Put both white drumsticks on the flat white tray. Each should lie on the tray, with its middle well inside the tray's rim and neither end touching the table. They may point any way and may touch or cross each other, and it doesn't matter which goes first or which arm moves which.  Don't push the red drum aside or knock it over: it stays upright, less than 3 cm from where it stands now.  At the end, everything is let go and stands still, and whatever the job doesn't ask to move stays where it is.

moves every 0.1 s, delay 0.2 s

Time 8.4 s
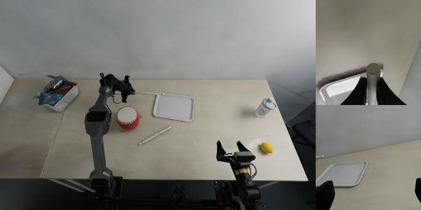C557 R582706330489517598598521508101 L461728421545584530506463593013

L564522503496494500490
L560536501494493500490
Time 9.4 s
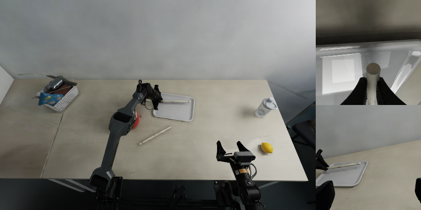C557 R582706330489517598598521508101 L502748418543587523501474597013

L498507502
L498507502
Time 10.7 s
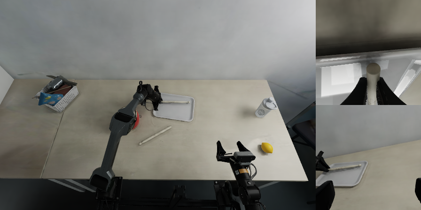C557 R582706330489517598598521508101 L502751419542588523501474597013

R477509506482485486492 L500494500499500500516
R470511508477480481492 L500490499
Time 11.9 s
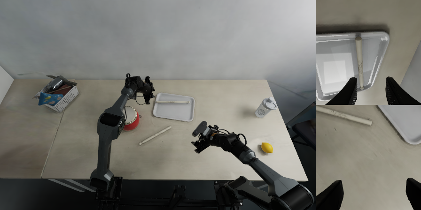C557 R546719342465586538562491578078 L487722414540585533498465593035

R435527515491454490493 L436483478503496505500
R434528515492453493495 L438486479502495505500
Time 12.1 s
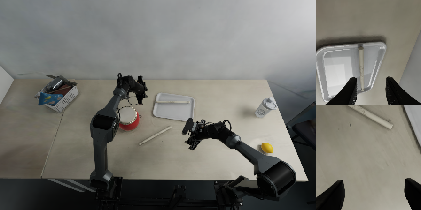C557 R536723345465591523540493591074 L476717411537586535497463593035

R433530514494453497494 L449491482502496505500
R433532514495452501500 L458493485502497504500
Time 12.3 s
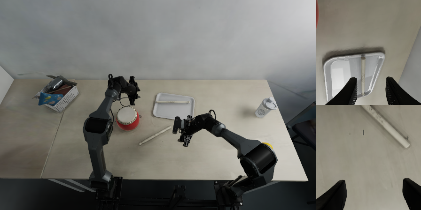C557 R525728349466594509515496599069 L466715408534586537495462592035

R440532511497457503494 L475496491501499503500
R447530509498461505495 L489497496
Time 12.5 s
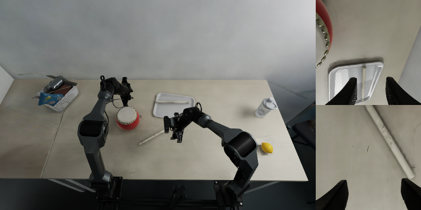C557 R517731353467594500495498600067 L458713406531587539493462592035

R460525505498474504493 L497498498
R470520503498484503495 L499498498
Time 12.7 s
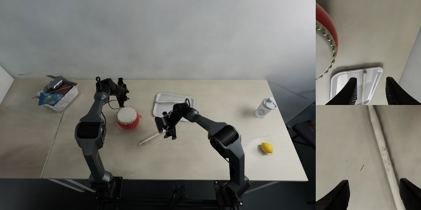C557 R504739357466593488465499594062 L452713404529587540492461592035

R484511499498493501500 L499497498
R493504497498496501500 L499497498
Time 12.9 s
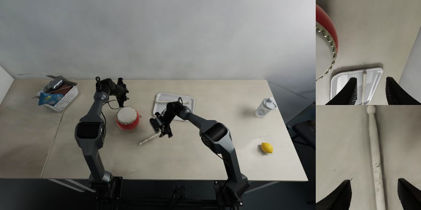C557 R497744359466593484452498588057 L452713404529587540492461592035

R498500496 L499498499
R499499496
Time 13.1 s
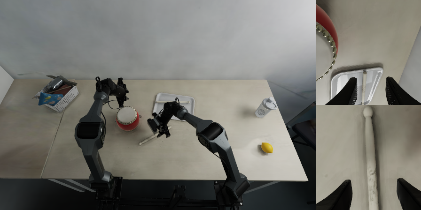C557 R495746360466592482450498587056 L452713404529587540492461592035

R499500496
R500500496
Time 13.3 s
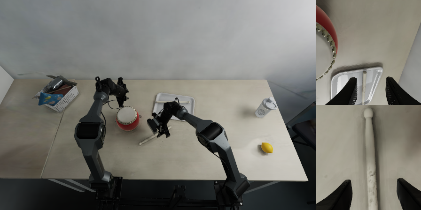C557 R494746360466592482449498586056 L452712404529587540493460591035

R500500497
R500500498
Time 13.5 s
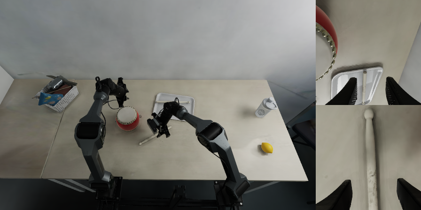C557 R494745359466592481449498586056 L452712404529587540493460591035

hold
hold
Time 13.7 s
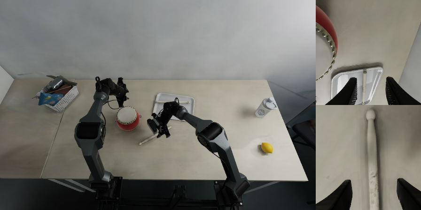C557 R494745359466592480448499586056 L452712404529587540493460591035

hold
hold
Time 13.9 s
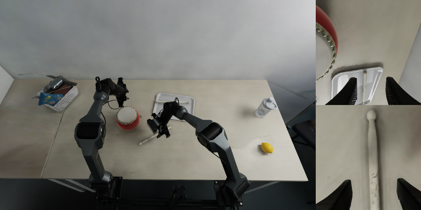C557 R494746359466592480448499585056 L452712404529587540493460592035

R499509501
R498518502
R498523502501500499500
R498524503
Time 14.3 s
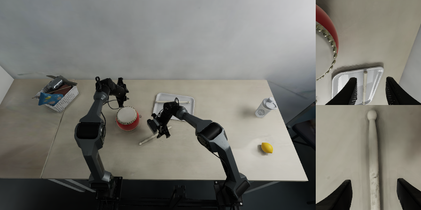C557 R494746359466592480448500585056 L452712404529587540493461592035

R499520503
R500518502
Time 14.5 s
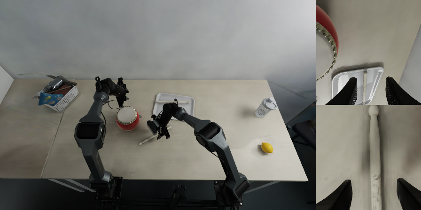C557 R494750358467592478447501585056 L452712404529587540493461592035

R500515501501500500493
R500512501501500500493
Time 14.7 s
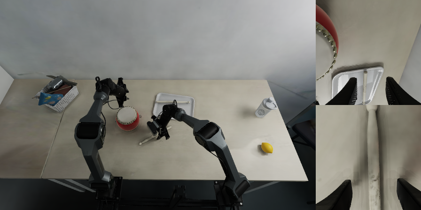C557 R494753359467592479447500585056 L452712404529587540493461592035

R500510500501501500487
R501511501501501500490
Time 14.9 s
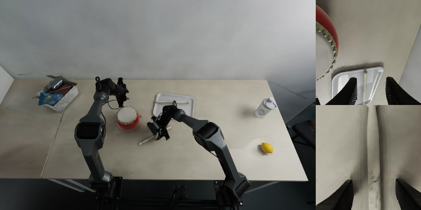C557 R494755359467592479447500585052 L452712404529587540493461592035

R501511501501501500485
R502512501501501499489
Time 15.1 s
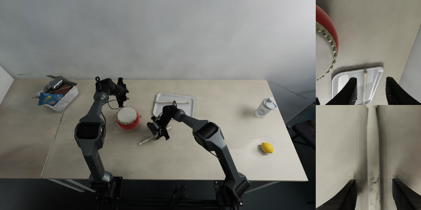C557 R494755359467592479447500585043 L452712404529587540493461592035

R502512501501501499471
R503512501501501499475
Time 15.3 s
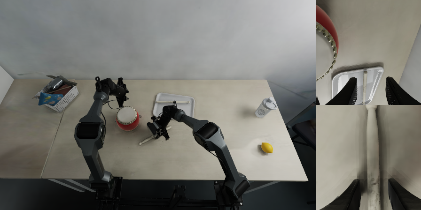C557 R493755359466592479447500585033 L452712404529587540493461592035

R503512501501501498489
R503511501501501498493
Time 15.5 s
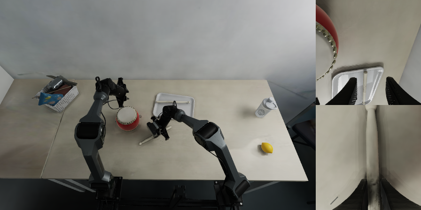C557 R493755359466591479447500585016 L452712404529587540493461592035

R503511501501501498493
R503511501501501498493
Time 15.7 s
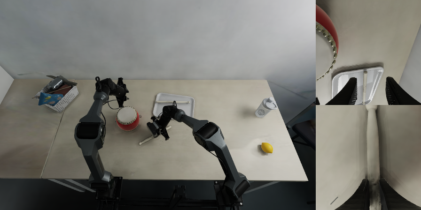C557 R493755359466591479447500585014 L452712404529587540493461592035

R503511501
R503511501
R503511501
R503511501
R504494503502501500490
R506477505504502501490
R513464517506507502490
R517452529508511504490
